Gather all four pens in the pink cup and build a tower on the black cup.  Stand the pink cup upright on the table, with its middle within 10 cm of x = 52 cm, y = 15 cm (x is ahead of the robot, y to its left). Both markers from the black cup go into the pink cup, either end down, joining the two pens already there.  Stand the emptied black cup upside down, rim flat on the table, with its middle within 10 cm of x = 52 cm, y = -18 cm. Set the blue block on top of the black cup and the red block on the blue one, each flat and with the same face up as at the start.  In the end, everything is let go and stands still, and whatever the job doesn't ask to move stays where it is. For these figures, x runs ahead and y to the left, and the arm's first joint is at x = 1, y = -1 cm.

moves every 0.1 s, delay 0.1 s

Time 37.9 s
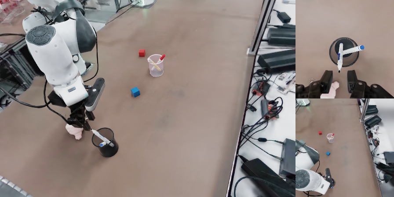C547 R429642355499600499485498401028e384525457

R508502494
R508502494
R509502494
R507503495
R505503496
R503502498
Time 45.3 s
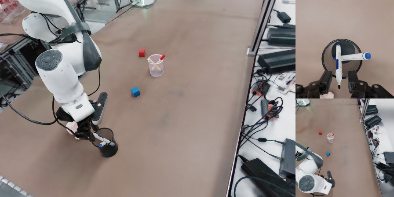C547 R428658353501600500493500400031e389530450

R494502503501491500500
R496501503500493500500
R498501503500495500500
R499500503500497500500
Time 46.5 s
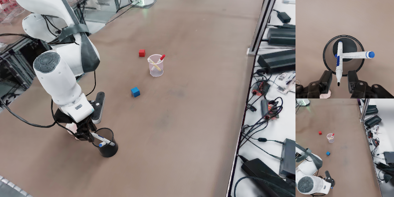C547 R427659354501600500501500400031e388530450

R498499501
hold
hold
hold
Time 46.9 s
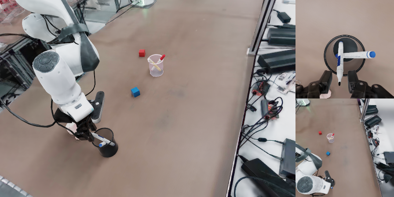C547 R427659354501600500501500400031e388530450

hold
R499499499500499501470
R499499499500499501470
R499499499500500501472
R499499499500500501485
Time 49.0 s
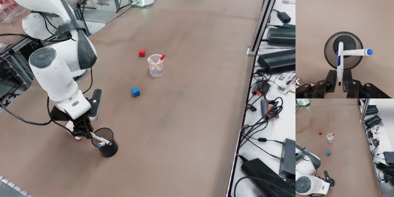C547 R424654353499600500503500400012e385528452

R473435501
R483436508501502500490
R494439514501503502490
R509455525501505503490
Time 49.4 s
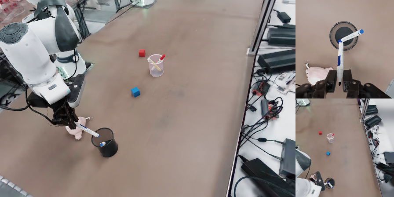C547 R415635354499600500501500400012e378522459

R520471534501506504490
R528484541501505504490
R524494534501504503490
R523496536501504503490
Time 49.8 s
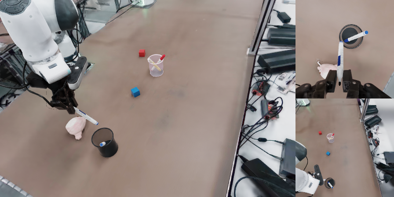C547 R419625363495600500496500400012e374519466

R521495537501504503490
R523493542501505503490
R520494535500503502490
R520493537500503502490
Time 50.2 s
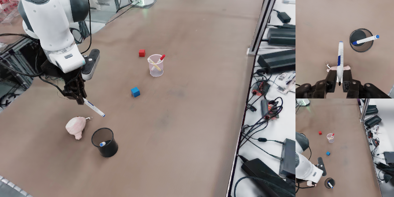C547 R425624372491600501492500400012e373518470

R520493539501504502490
R523493543501505503490
R519494535501504502490
R521494536501503502490
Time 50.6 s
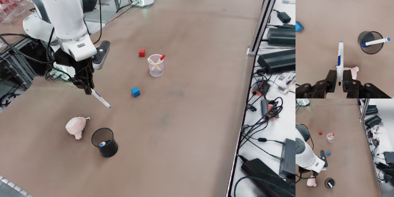C547 R431622383488599501488500401012e371517474

R521494538501504503490
R523494542501504503490
R519495534501503502490
R520495535501503502490
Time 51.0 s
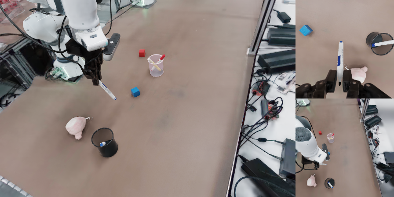C547 R437621393485599502485500401012e371517477

R520494537501504503490
R523494542501505503490
R520494535501504502490
R521494536501504502490
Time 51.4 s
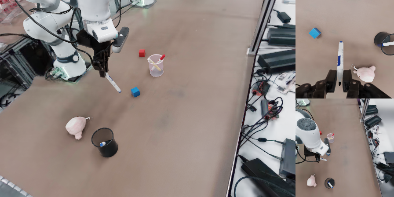C547 R443619403482598503481499402012e371517479

R521494538502504502490
R524493543502504503490
R522494536502503502490
R525493538503504501490
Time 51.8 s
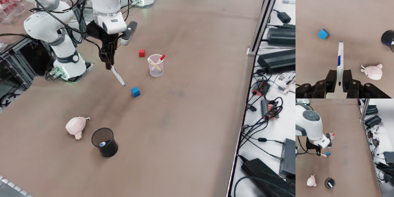C547 R447619413478598503478498403012e371516481

R526492539503505501490
R529491544504506502490
R527492538505504501490
R530493541505504501490
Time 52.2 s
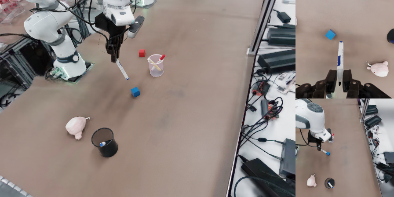C547 R452617422475597502474495403012e372516482

R532494543506505501490
R535495548507506501490
R532497540507505501490
R533498540507505501490
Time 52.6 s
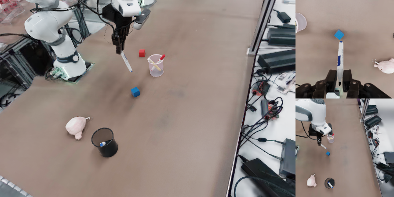C547 R456615431473596503472495404012e373516483

R535499542507506502490
R538499547508506503490
R534500541507505502490
R535500542508505502490
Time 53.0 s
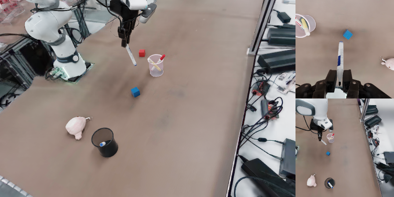C547 R462613442471596504467494406012e376517483

R536500544508505503490
R538498549508506503490
R534499542508505503490
R535500544508505503490
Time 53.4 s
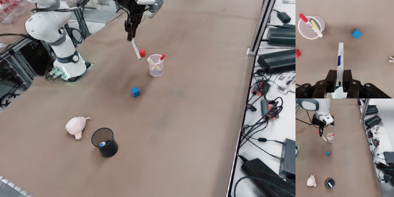C547 R468612452469595507464495407012e380518483

R535501546508506503490
R537501551508506504490
R533501544508505503490
R532503544508505503490
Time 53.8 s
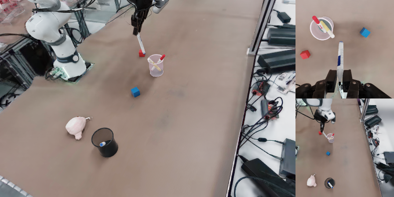C547 R474611462467594509460494409012e385519482

R531505541509505503490
R529505540509505503490
R528505538508505503490
R526505535508504503490
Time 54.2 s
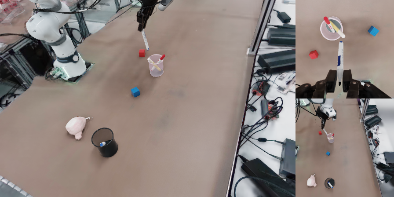C547 R480612470465593511457495410012e390520481

R522504530508504503490
R520506526508503503490
R518507523508503502490
R517508522508503502490
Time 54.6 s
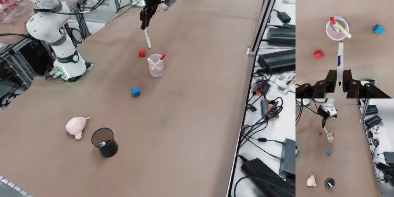C547 R483613475464592513455495411012e394522481

R516509523508503502490
R516509523507503502490
R516510523507503502490
R516508521507503501490
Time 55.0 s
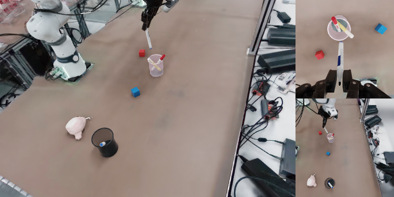C547 R483615476463592514454495411012e395523480

R515506519507503501490
R515504518507502500490
R515503517507502500490
R514503517507502500490
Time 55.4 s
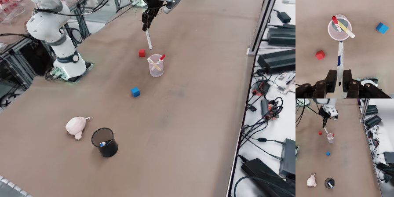C547 R484616477462591515453495412012e397523480

R514503517507502500490
R514503517507502500490
R514503517507502500490
R514503517507502500490
R512503513506501500490
R509503508504501501490
R504501504
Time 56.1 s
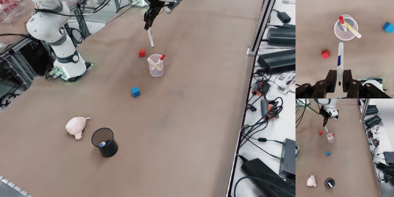C547 R487616481463591520452499412012e398524480

R501499502
R499498502
R498497502
R498497502
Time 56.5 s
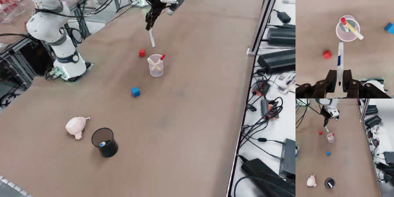C547 R488617481462590521452500412012e400525479

R498497502
R498498502
R498498502
R498498502
R498498502
R498498502
R498498501
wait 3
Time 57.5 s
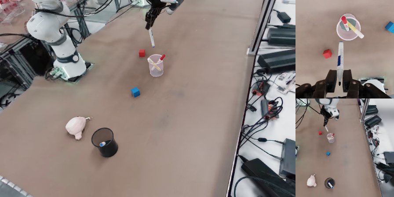C547 R487617482462590521452500413012e400525479

hold
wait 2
R499510500
R499521499
R500535498
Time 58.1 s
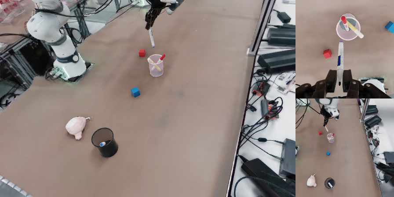C547 R487617481462590521451500413012e400525479

R502548497
R503542498
R503543497
R504544496
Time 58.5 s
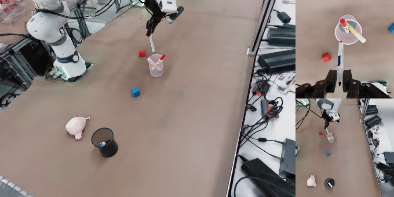C547 R487627481461589522450500413012e403527478

R504545496499498497490
R504543495499498497490
R502535495499497498490
R501529495499497498490
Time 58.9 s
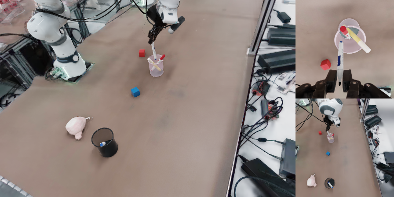C547 R489639481461589523449500414012e407529477

R502524494499496498490
R502522494498496497490
R501520494498496497490
R500516494498496497490
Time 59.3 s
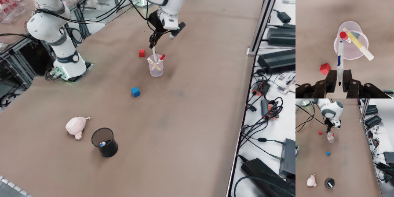C547 R489645481461589523448500414012e409531476

R499514494498496498490
R500514494499495498490
R500515493499495498490
R501517493498495498490
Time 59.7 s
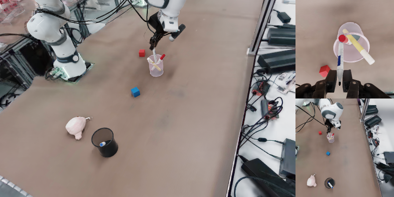C547 R489647481461589524448500414012e410531476

R501517493498495498490
R500514493498495497490
R500511493498495497490
R499508493498495497519
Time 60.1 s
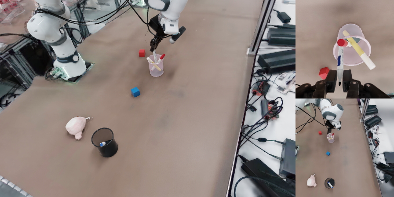C547 R490650481461589524448500415012e411532476

R499507493498495498519
R499507493498495498519
R499507493498495498511
R499507493498495498500
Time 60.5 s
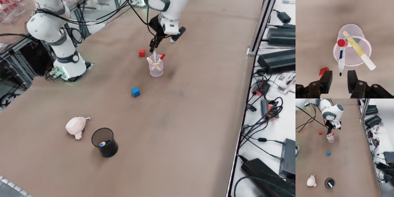C547 R490650481461589524448500415030e411532476

R499507493498495498500
R498506493498496498500
R498504495499497498500
R499502497
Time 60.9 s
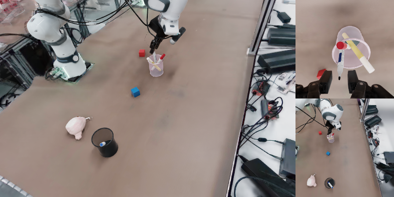C547 R490651480462590522450500413030e411532476

R499500498
R499499498
R499499498
R499499498
R498499498
R498499498
R498498499
R498498499
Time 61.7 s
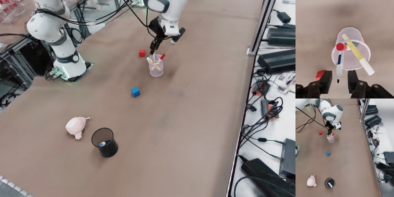C547 R490652480463590521452501413030e411532476

R498498499
R498498499
R498498499
R499497499
R499497499
R499497499
R499497500
R499497500
R499497500
R499497500
R499497500
R499497500
R498498500
R498499500
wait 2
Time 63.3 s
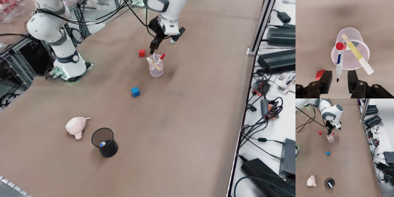C547 R490652480463590521452500412030e410532476

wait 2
R504490497
R508480495
R510462489499502499500
R509447484499503499500
R500454472498505499500
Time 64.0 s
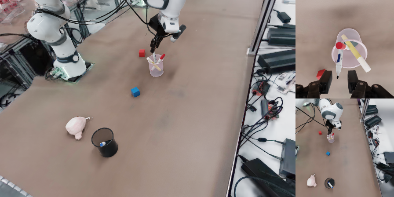C547 R491647478464591521451501413030e409531476

R491468463498506498500
R484484457498507498500
R484495468499505500500
R482501468499505500500
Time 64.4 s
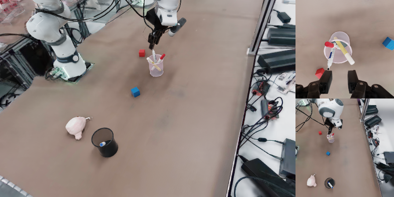C547 R490636467469593521446501416030e403527475

R484503467498505498500
R483503462497505497500
R486501470498504497500
R485499469498504497500
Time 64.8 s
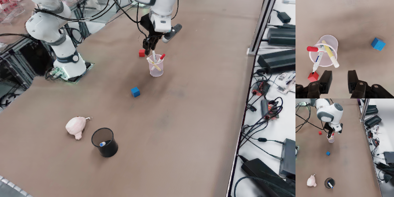C547 R485637457471594520442500419030e400526474

R485499467498504497500
R484500461498505497500
R487501470498504498500
R486501468498504498500
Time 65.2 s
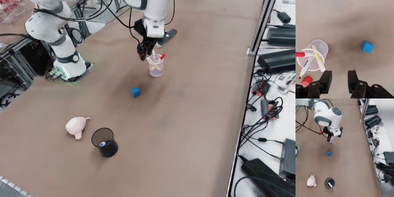C547 R481637446475595520438500421030e396524473

R486502466498504497500
R485502461497505497500
R488501469498504498500
R487500468498504498500
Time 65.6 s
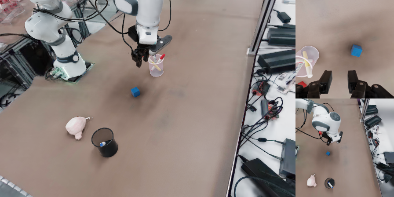C547 R476638435478596519435500424030e393523472

R487500466498504497500
R485501460497505497500
R487501469498504498500
R487501467498504498500
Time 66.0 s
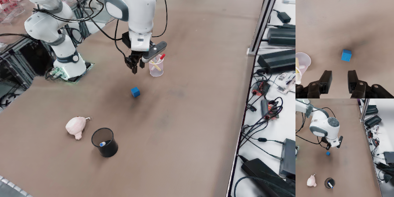C547 R472639425481597518431500427030e392523470

R487501466497504498500
R485501460497505497500
R488501469498504498500
R487501467498504498500
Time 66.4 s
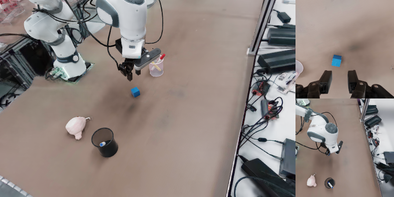C547 R467639414484597516428500430030e390523468

R487501465497504498500
R486501459497505497500
R489501468498504498500
R489502466498504498500
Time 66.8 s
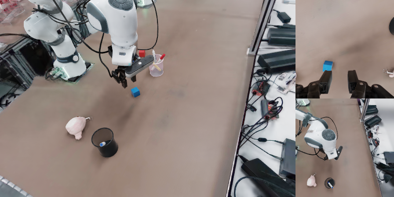C547 R463639404487598514425500434030e389523467

R489503464498504498500
R488504458497505498500
R492505466498504499500
R492506463498504499500
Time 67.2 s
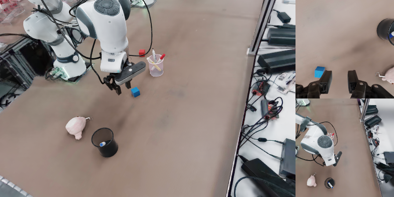C547 R458639394491599512422500437030e387523465

R492507459498505499500
R491508453497505499500
R495508460498504499500
R495508458498504499500
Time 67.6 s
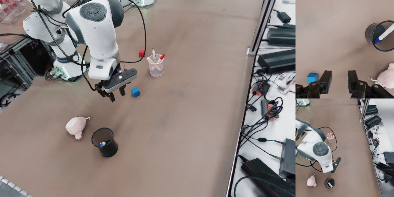C547 R452639384493599509420500441030e386523463

R496509456498505499500
R494508450498505499500
R497508459499504499500
R497509457499505499500
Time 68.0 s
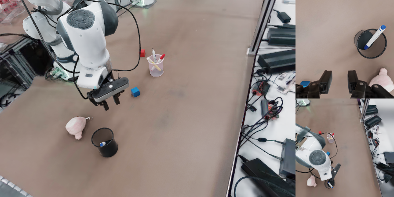C547 R448640375495600507417499444030e387524460

R497509456499505498500
R496509451498506498500
R500508460499505498500
R500509460499505497500
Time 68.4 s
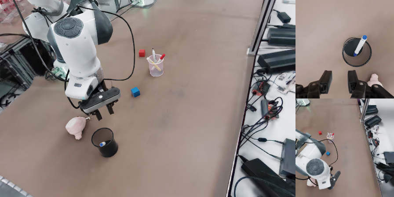C547 R443641362495600503415498448030e388527456

R502509463500504497500
R503508464500504497500
R503508466500504497500
R505508469500504497500
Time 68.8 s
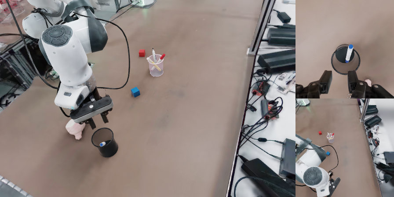C547 R439641354496600501413497451030e389529452

R508508477501503497500
R509508480501503497500
R510508482501502497500
R509507482501502497500
